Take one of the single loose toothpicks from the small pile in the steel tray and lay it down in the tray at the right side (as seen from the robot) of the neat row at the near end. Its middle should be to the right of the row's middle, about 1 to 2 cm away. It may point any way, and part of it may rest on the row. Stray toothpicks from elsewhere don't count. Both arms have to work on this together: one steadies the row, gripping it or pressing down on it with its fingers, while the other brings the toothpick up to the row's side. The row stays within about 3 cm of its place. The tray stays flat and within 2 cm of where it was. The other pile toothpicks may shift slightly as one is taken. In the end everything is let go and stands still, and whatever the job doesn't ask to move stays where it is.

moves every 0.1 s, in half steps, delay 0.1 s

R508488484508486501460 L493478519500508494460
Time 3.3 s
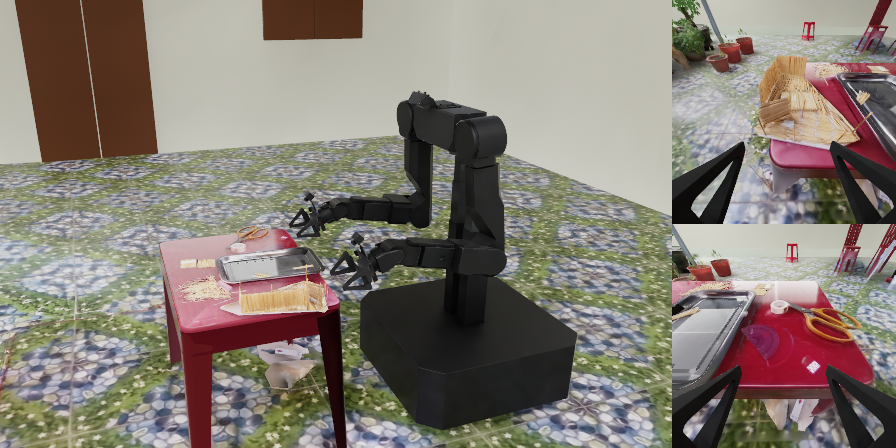C520 R460687746412537470467500595099e570682797 L498683636412536468465499594099e614682668

R512474466516470504460 L490456533498512487460
R506472477511478506460 L485444524496510499460
R506470477512478507460 L473442527496512501462
R511470457515468505460 L471462534496514488478
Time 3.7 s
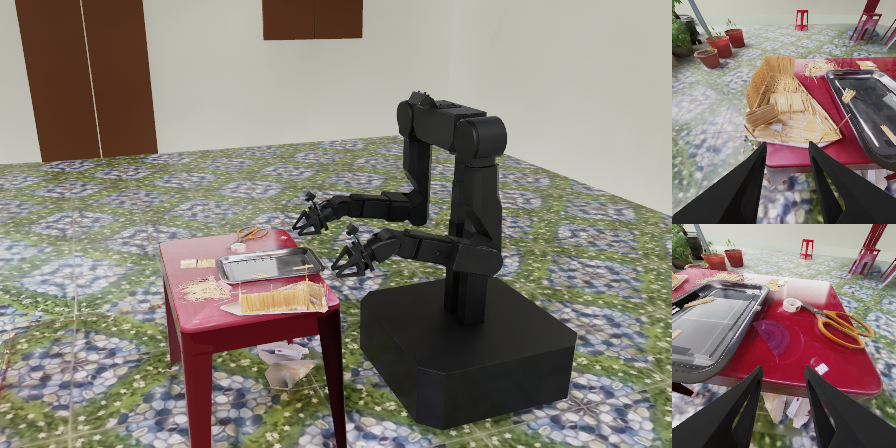C520 R463687742417541462455494589040e568680802 L496679642414543474472500596041e611682667

R503468467510478508468 L473462527495510496494
R500470470512478509487 L465460526496510499500
R513480453515468505500 L460476539498514489500
R505478468511478506500 L466480530498510495500
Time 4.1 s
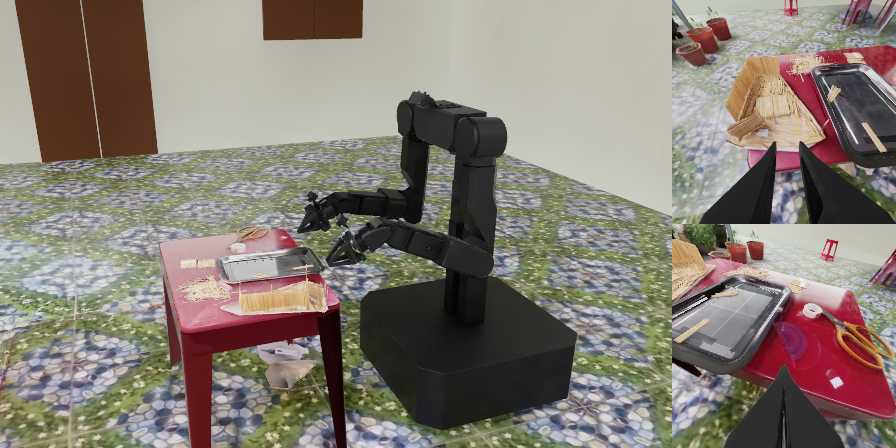C520 R465685735425544451440486579000e562679805 L491674649416550482481503598026e603682664

R503478469512478507500 L458484527499510496500
R513484453517468506500 L454506539501514485500
R503482467511478506500 L458502534501510492500
R500488470511478506500 L455498531500510494500
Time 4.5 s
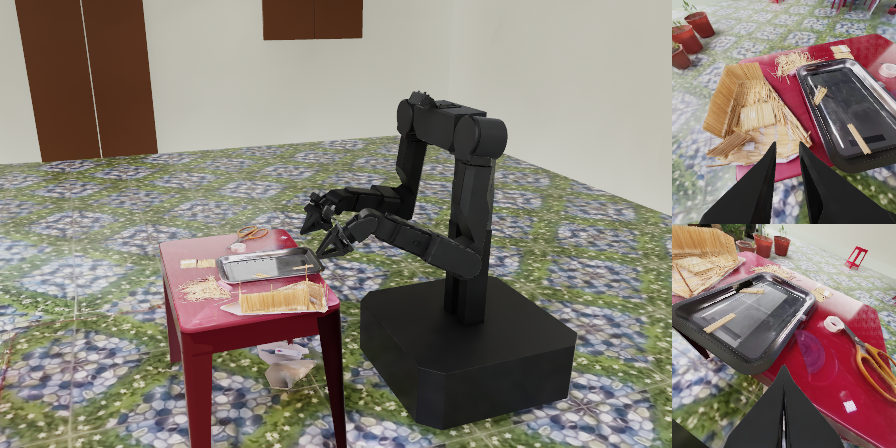C520 R467682728433547442428478566000e554677808 L483670654417555488490506599026e593681661

R509498458516468504500 L450514539501514485500
R500494470513478505500 L457512531502510490500
R495498473513480505500 L452504532503510491500
R508508460518470502500 L448520537504514484500
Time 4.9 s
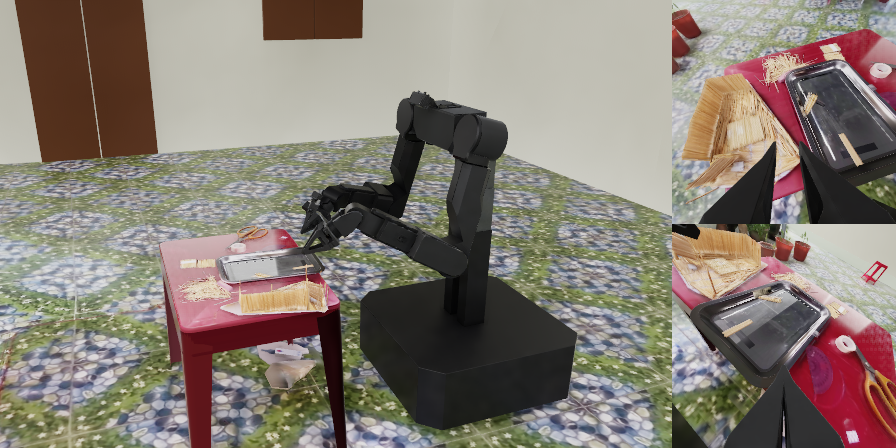C520 R469680721442549435418472551000e546675809 L475670659420560493497508600026e582678660

R504508472515480501500 L455518531503510491500
R494500475513480505500 L454516528502510490500
R507510464518470502500 L448528532502516484500
R499510474515480501500 L456524527502512488500
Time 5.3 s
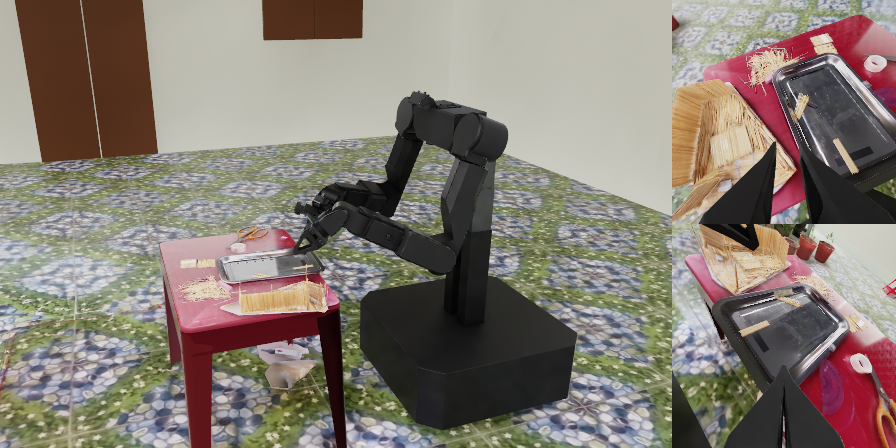C520 R472681714455556430411468532000e538672808 L466673664426567501507507599026e573675658

R494504475511480504500 L452520521502510490500
R506516466518470502500 L447536528501514485500e446468485
R501516475515480501500 L458532523502508488500e456474486
R492506474513482505500 L458526517500510487500
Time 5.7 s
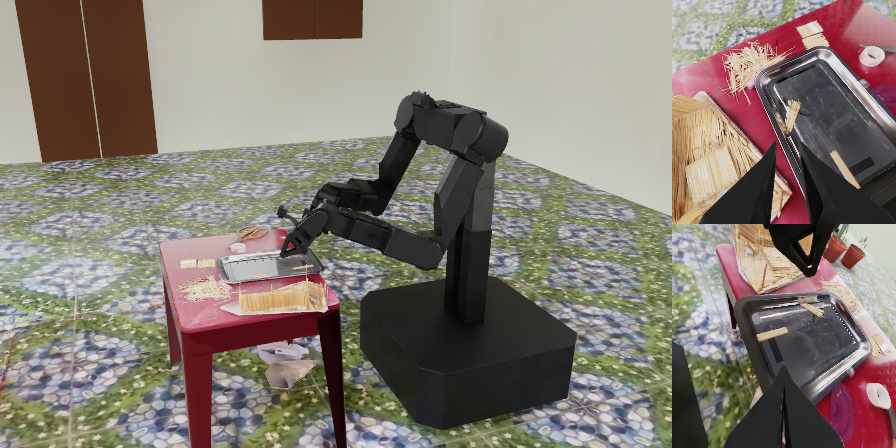C520 R474683706466561428407464513000e528669806 L456676668431572507517506598026e563670656

R506516466518470502500 L452540517502514484500
R501514473515478501500 L461536509500508487500
R491508478511484504500 L464530512502508488500
R503516474514480503500 L465538519502512488500
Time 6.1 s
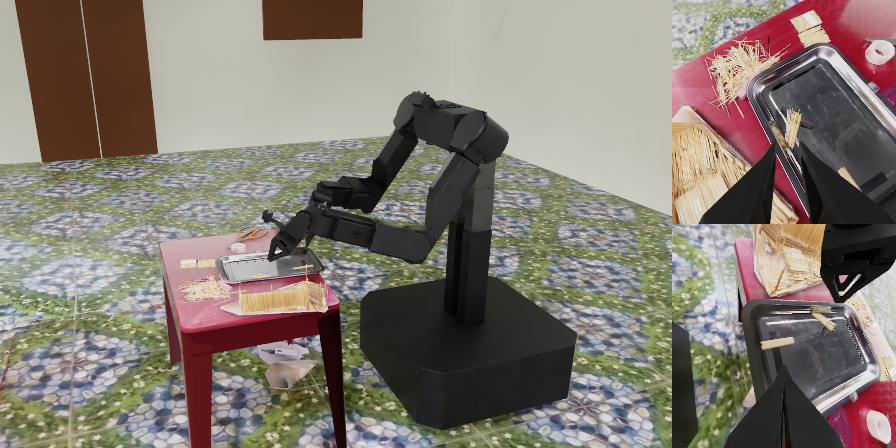C520 R474684701476567430408462496000e519665802 L448680669437577512524505597026e554663653

R506522470515480501500 L460540515501510485500
R497506478506488502500 L477522511501504492500
R497508486506490502500 L483522511503504492500
R502514488510488502500 L483524513502506494500e475474493
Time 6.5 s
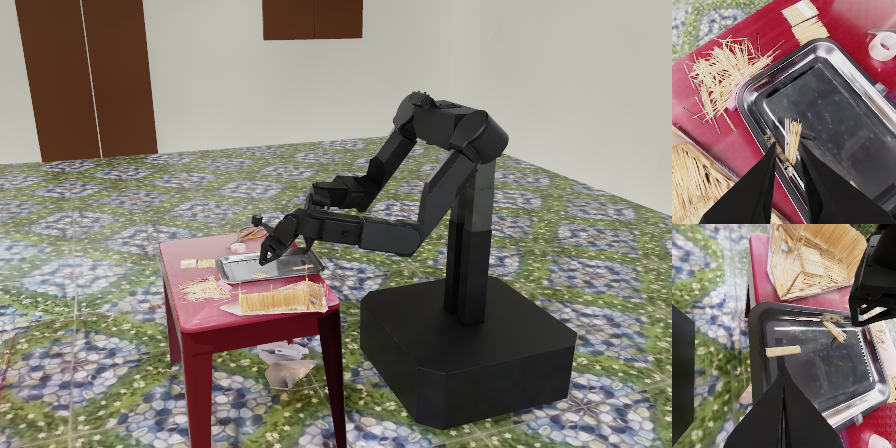C520 R475687697483571432409462483000e514663798 L443684671443580515530503595026e547658652

R502510484509488503500 L481526510501504492500e471470492
R500504483506490502500 L485518501498504493500
R500506487506492502500 L488518498500502494500
R497508490506492502500 L489520500
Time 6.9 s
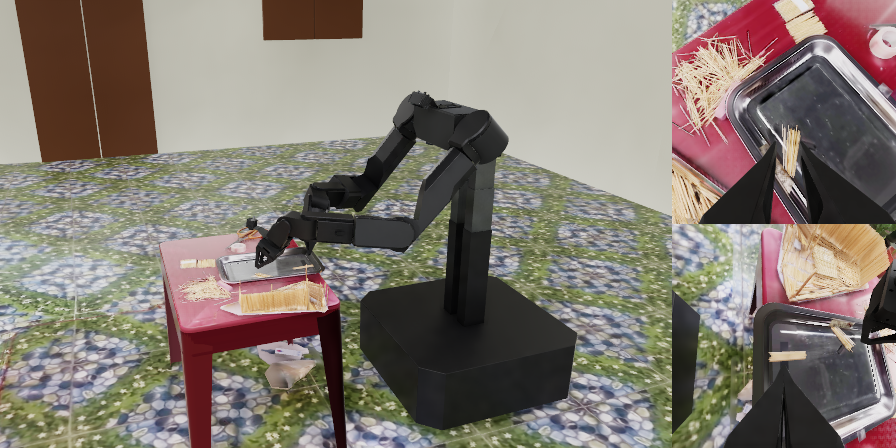C520 R476688695488574434411463475000e512661796 L439687672446582518534502594026e542653651

R500506489506492502500 L490520505499504496500
R498506489506492502500 L488516509499504496500
R500504489504494501500 L490512509
R498502495 L496508511
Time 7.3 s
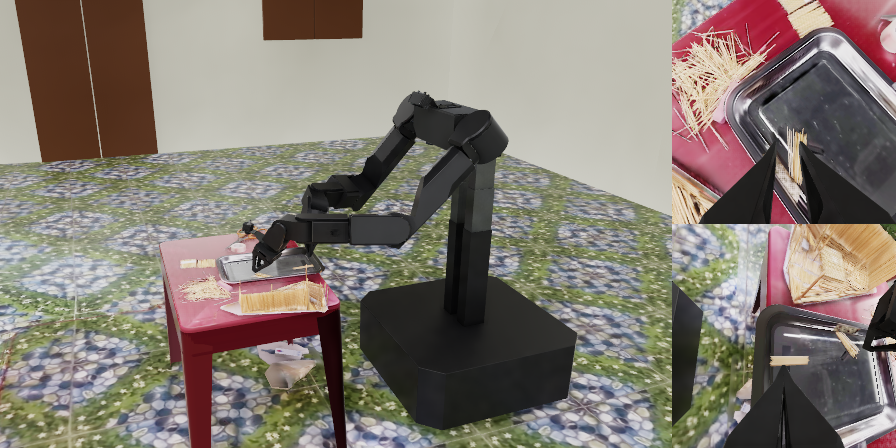C520 R477689693490575435412463470000e510660794 L437690671448584518535501593026e540650651

L500508511
L500506511
L500506511
L500506511
L501506509
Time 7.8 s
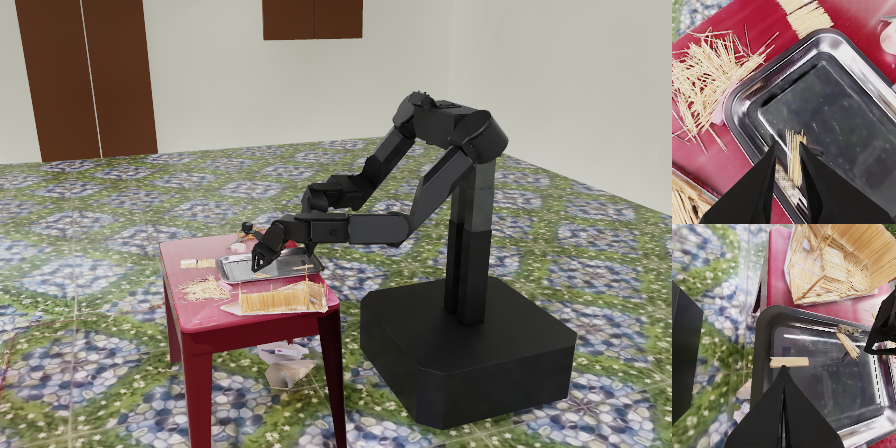C520 R477690693491576435412463470000e509660793 L437690672449584519536501593026e539650651

L501504504
hold
hold
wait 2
R505510491 L496506511500514500483
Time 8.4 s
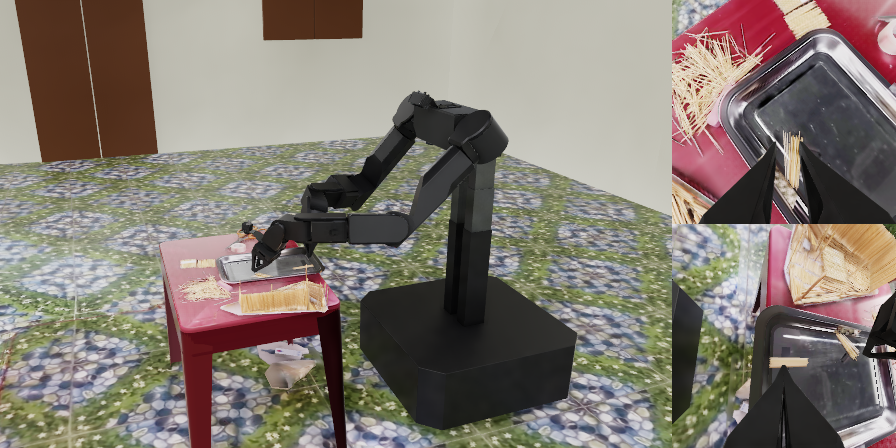C520 R477690693491576435412463469000e509659793 L437690673449584519536501593026e539649651

R510516484 L493512521500522500483
R516514486 L494510506499514497493
R509516493 L496502499
R503520499 L499504496
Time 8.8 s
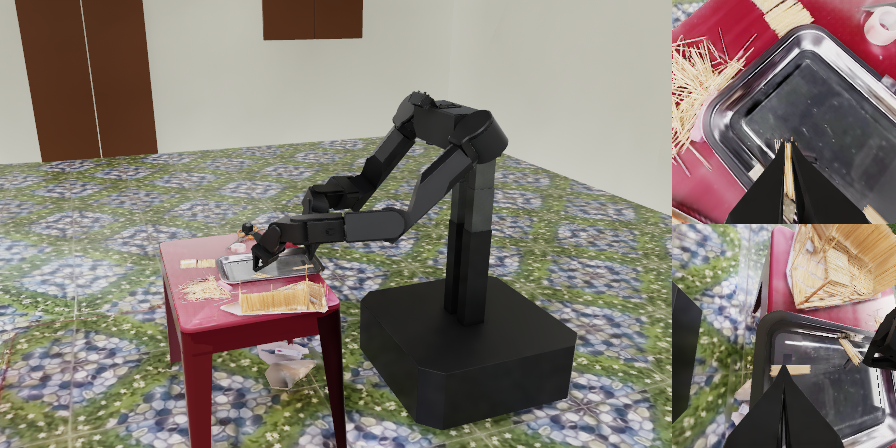C520 R477691690490576435413462468000e509660791 L436692676451584525546501589007e536646651

R504520499 L499504497
R506520500 L499504497
R508522503 L499504497
R508520503
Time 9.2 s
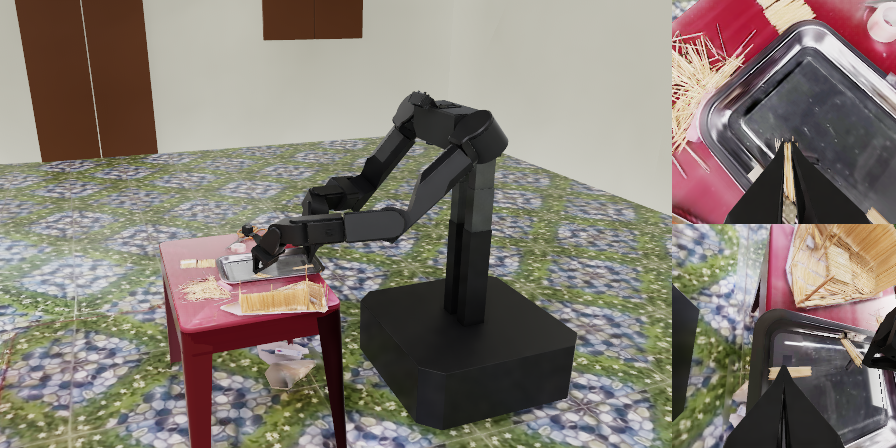C520 R477693690490576435413461469000e509660791 L436694675452584525546500589008e536646651

R508520503 L498496499
R506520502 L498494499
R508516503 L498494499
R509512503 L498494499
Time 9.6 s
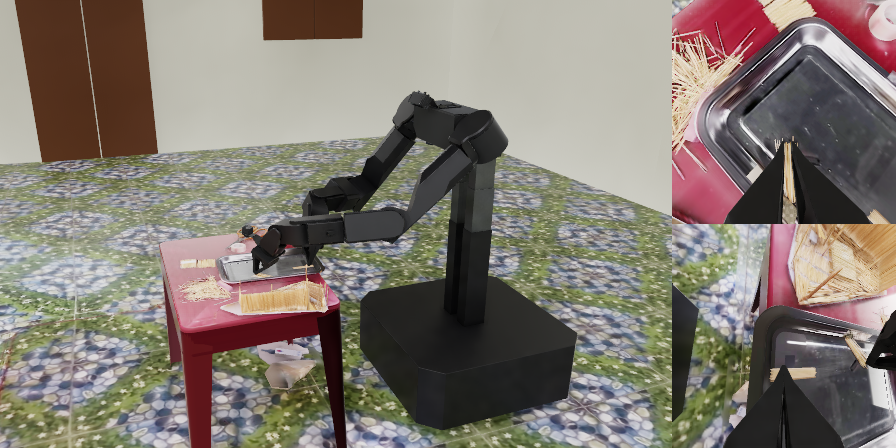C520 R477695690490576435413462469000e509660791 L436694675452584525546500589008e536646651

R509512503 L498494499
R509512503 L498496499
R509512503
R508510503
R508510503
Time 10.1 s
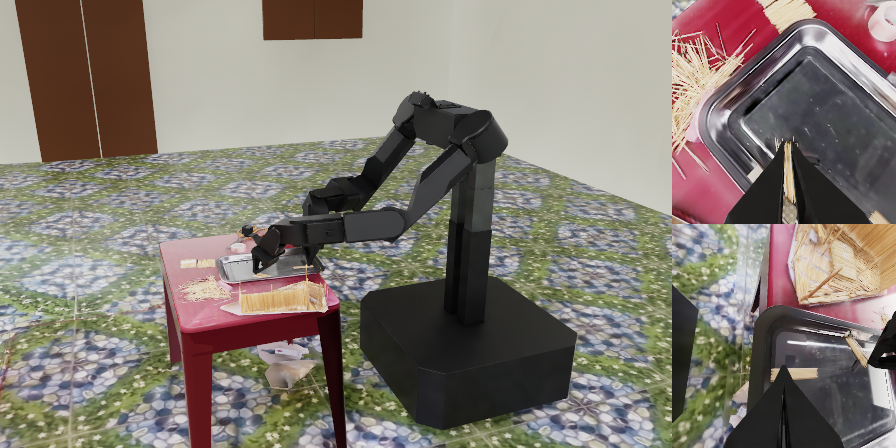C520 R477695690490575435413462469000e509660791 L436694675452584525546500589008e536646651

R508510503
R508508503
R506506502
R506506502 L499502502
R506506502 L499506502
R506506502 L499508504
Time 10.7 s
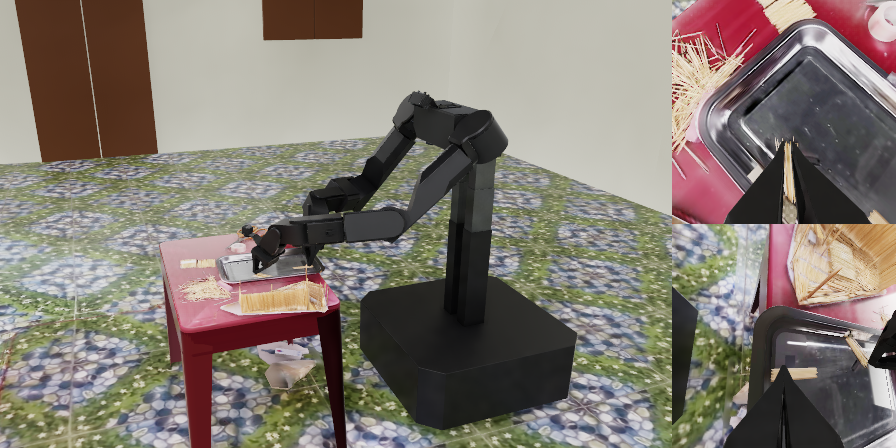C520 R477695690490575435413462470000e510661791 L436694675452584525546500589008e536646651

R506506502 L499510504
R506506502 L501514503
R506506502 L502514501
R506506502 L503512499
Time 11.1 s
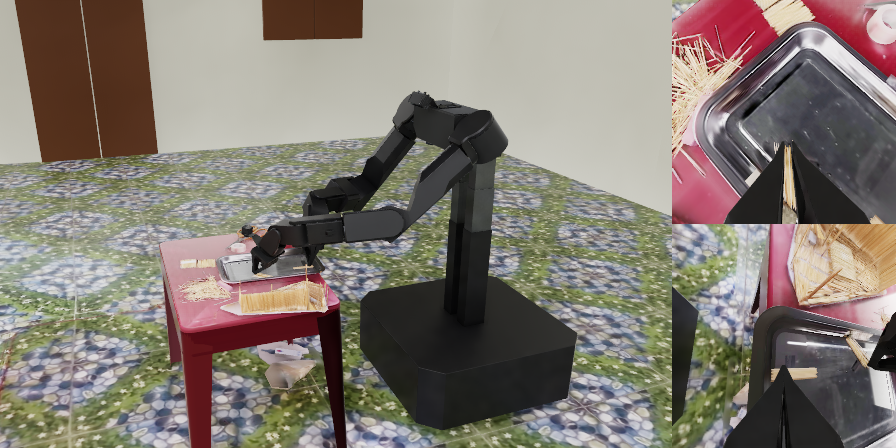C520 R477695690490575435413462470000e510661791 L436694676451583526546500589008e535646651

R506506502 L503508499
R506506502 L503508499
R506506502 L503508499
R506506502 L503506499
R506506502 L503506499
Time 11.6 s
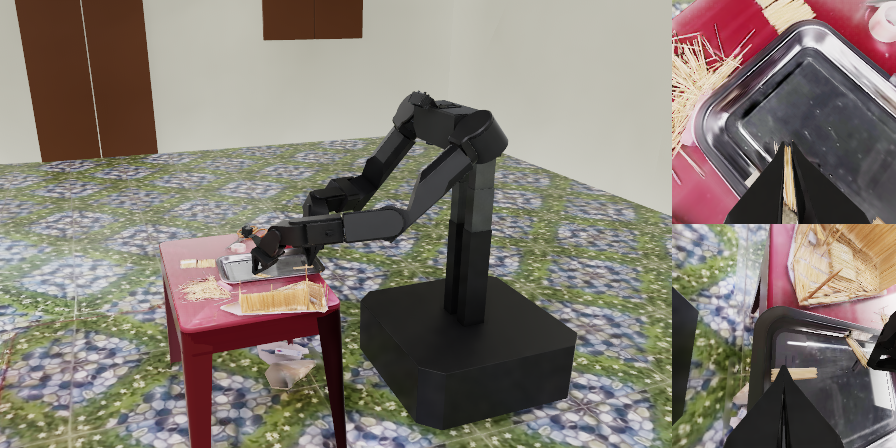C520 R477695690490575435413462470000e510661791 L436695676451583525546500589008e535645651

R506506502 L502506501
R506506502 L502506501
R506506502 L502506501
R506506502 L503504499
R506506502
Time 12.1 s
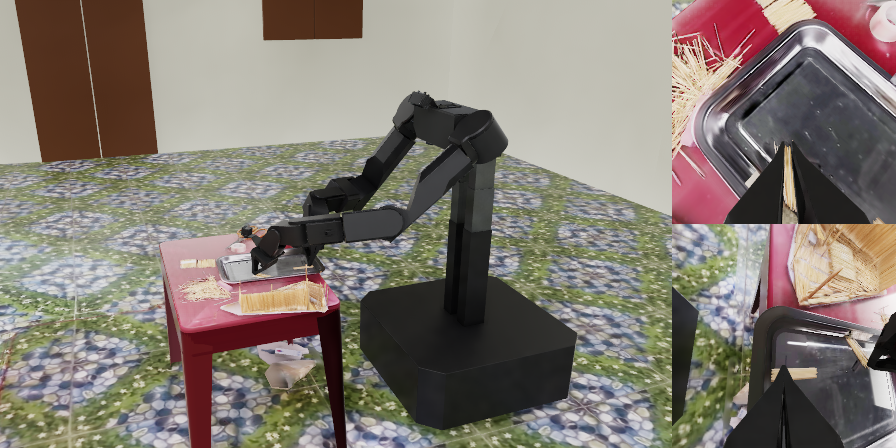C520 R477695690490575434413462470000e510661791 L435695676451583525546500589008e535645652

R506506502
R506506502
R506506502 L500504500
R506506502 L500504500
R506506502 L503504499
R506506502 L503504499501498498493
R506506502 L503504499501498498493
